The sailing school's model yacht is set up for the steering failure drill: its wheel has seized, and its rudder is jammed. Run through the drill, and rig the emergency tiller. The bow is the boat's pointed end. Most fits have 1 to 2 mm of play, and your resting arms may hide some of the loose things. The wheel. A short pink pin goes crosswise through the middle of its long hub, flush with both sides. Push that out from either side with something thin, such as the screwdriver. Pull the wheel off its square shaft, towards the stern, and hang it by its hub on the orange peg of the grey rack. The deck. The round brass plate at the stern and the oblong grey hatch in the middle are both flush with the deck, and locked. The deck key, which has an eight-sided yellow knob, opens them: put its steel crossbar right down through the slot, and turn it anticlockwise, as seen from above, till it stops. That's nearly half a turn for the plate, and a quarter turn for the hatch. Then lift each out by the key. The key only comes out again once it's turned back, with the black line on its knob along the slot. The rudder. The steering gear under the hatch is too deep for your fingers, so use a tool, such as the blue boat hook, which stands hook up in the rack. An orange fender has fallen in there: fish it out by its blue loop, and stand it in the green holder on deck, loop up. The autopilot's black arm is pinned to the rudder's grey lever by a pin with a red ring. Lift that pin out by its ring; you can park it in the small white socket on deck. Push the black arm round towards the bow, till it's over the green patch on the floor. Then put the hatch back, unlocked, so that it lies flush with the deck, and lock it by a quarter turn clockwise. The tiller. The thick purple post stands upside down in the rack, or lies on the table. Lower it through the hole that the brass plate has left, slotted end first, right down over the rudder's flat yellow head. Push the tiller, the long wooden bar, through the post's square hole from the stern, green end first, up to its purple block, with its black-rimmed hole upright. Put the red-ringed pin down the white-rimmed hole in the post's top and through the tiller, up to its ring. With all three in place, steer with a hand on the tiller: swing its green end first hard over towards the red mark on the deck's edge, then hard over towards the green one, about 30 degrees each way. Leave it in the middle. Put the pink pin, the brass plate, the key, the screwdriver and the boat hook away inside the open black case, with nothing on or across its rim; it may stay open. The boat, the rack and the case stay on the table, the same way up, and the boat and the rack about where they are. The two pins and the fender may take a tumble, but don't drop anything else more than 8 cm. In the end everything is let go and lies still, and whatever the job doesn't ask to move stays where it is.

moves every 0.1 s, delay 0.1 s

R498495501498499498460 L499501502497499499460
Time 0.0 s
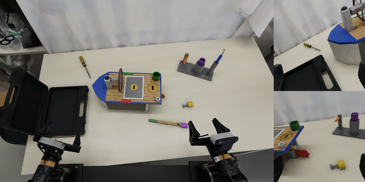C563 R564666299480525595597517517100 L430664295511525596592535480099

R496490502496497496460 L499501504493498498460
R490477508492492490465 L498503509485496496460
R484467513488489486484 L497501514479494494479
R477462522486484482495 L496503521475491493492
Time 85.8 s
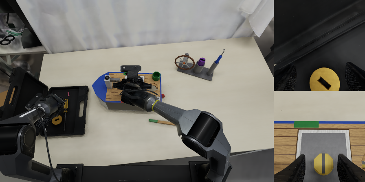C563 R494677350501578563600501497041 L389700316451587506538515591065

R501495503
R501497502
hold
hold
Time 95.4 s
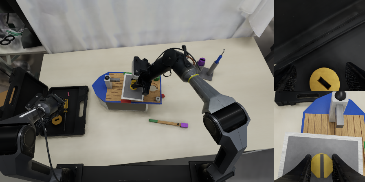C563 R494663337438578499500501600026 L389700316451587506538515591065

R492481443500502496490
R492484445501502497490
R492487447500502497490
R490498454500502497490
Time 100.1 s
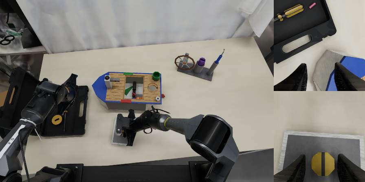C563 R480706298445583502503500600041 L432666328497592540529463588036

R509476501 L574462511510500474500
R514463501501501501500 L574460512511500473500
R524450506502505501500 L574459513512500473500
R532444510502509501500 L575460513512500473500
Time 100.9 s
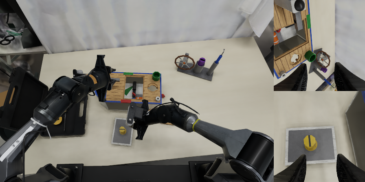C563 R494680303444582512519498598039 L478641338542566562500432573036

R560466532502526501500 L519492505502500493500
R563474536503527501500 L511497503501500497500
R567485540503529501500 L506500502
R569491542504530502500 L505501502
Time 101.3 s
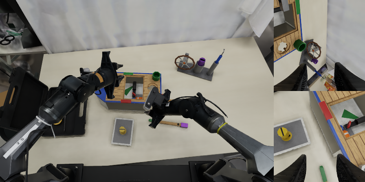C563 R515670317450581531550497587039 L484638339546561564494430571036

R571495544504531502500 L505501502
R571495546505532502500 L505501502
R571494548506532502500 L504501501
R572494548506532502500
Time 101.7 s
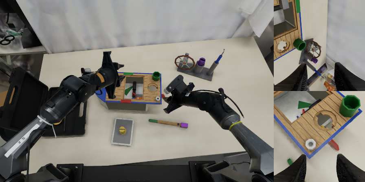C563 R537670332463579548577497564039 L485638340547561564494430571036

R572496548506532502500
R572494549506532501500
R573492550507532501500
R574492550507532501500
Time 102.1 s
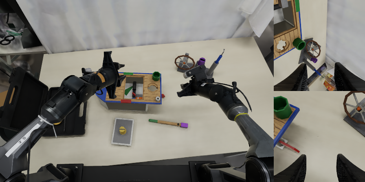C563 R557671346478577559593498537039 L485638340547561564493430571036

R574492549507532501500
R574491548507532501500
R574491547507532501500
R574490547507532500500
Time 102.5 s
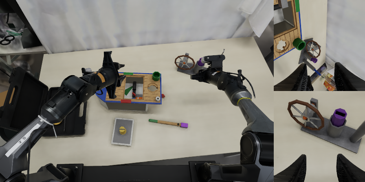C563 R579672363499575566600499502039 L485638340547561564494430571036

R563490540506527500500
R552489532506522500500
R532490518504513499500
R517491509503507500500
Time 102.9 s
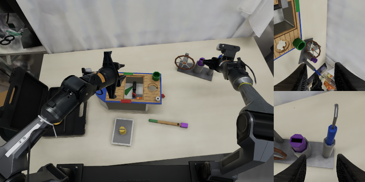C563 R597672376518573566596501473039 L485638340547561564494430571036

R509491504502503499500
R507491503
R507491502
R506490502
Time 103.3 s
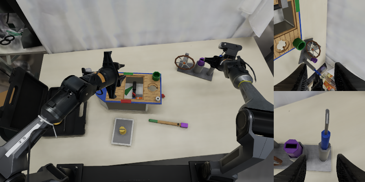C563 R599672377520573566595501470039 L485638340547561564494430571036

R505492502
R503494501
R502496500
R501497500
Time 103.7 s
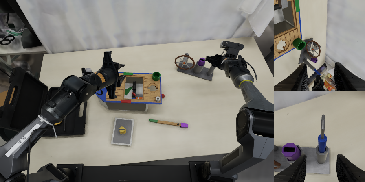C563 R600671378521572566595501469039 L485638340547561564494430571036

R500497500
R500497500
R500498500
R500498500
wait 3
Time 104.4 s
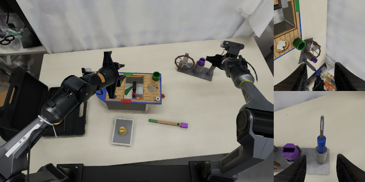C563 R601670378521571567595501469039 L485638340547561564494430571036

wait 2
R500502503
R501505505
R504512512500501500500
R506520517
R507524520499502500500
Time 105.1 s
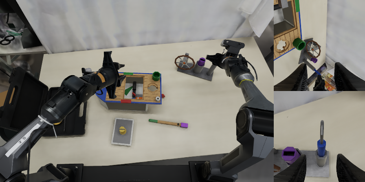C563 R601671380522571567595501469039 L485638340547561564494430571036

R507524520
R506520517500502500500
R504516514
R502512509
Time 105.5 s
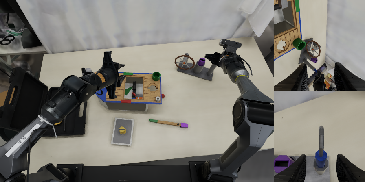C563 R603677385524571566594500466039 L485638340547561564494430571036

R500508506
R499506504
R499506503
R499506502
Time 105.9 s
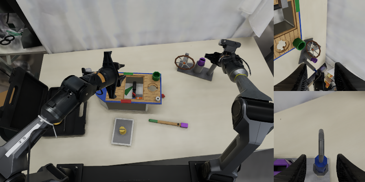C563 R604678386524571566594500466039 L485638340547561564494430571036

R499506502
R499505502
R499504501
R500502500500500500461
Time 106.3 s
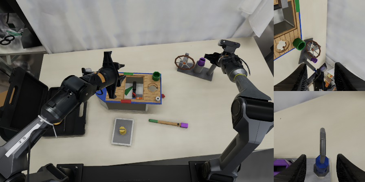C563 R604679387524571566594500466039 L485638340547561564494430571036

R500500500500500500461
R500500500500500500477
R500500500500500500488
R500500500500500500488
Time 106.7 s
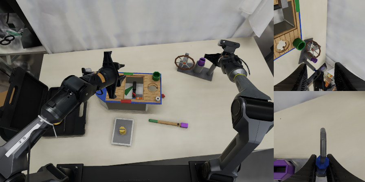C563 R604679387524571566594500466013 L485638340547561564494430571036

R499500500500500500488
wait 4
R499495500
R499490500
R500478499
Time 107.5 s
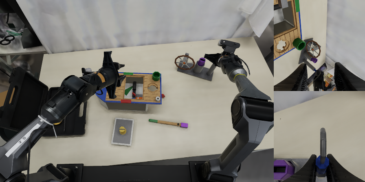C563 R604679387524571566594500466013 L485638340547561564494430571036

R499467499
R499457498
R498452498
R498451498
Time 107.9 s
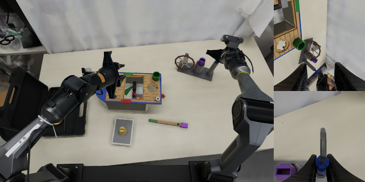C563 R604671387524571566594500465013 L485638340547561564494430571036

R497451498
R497452497
R497452497
R497460497
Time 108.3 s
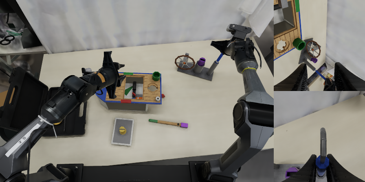C563 R604657388525571565594500465013 L485638340547561564494430571036

R496467497
R496479497
R497487497
R497493497
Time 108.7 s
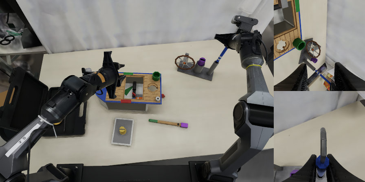C563 R604648388525571566594500465013 L485638340547561564494430571036

R497494497
R497494498
R497494498
R497494498
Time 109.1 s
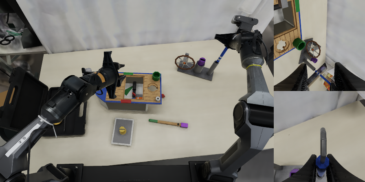C563 R604648387525571565594499465013 L485638340547561564494430571036

R498495499
R499497500
hold
hold
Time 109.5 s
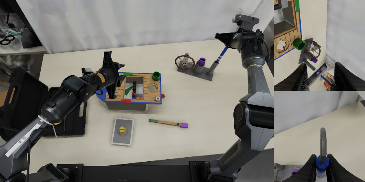C563 R604646387524571566594500465013 L485638340547561564494430571036

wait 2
R502498498
R503495496
R502489493500500501490
R502484490
R495485487500501506490
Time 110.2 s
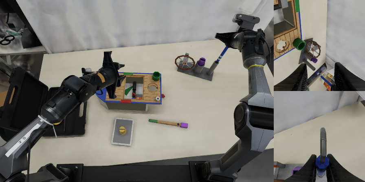C563 R603644386523572566594501466013 L485638340547561564494430571036

R486489486499501510490
R470496485499501518490
R458502485498501524490
R442508484497502532490
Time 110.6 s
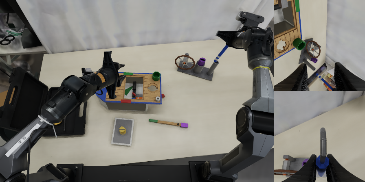C563 R598640381515574565593512466013 L485638340547561564494430571036

R429513482494502537490
R421513478492502540490
R418510475490502541490
R419504473489501542490
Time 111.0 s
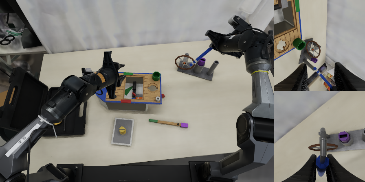C563 R577642374486578560581544462013 L485638340547561564494430571036

R420499471488501542490
R422497472487500540490
R423497473486499539490
R425502476485498537490
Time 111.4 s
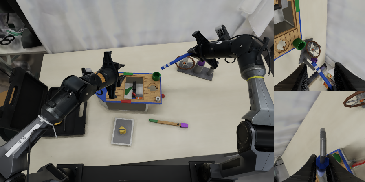C563 R552640365452572551555569454013 L485638340547561564494430571036

R426506479485497536490
R428513483484499535490
R431518487484502534490
R446520493485504529490
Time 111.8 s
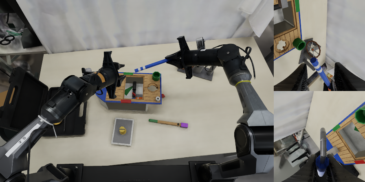C563 R525642356423552537524577441013 L485638340547561564494430571036

R458522496486505523490
R476518499490504514490
R488514501493503507490
R495511501496502503490
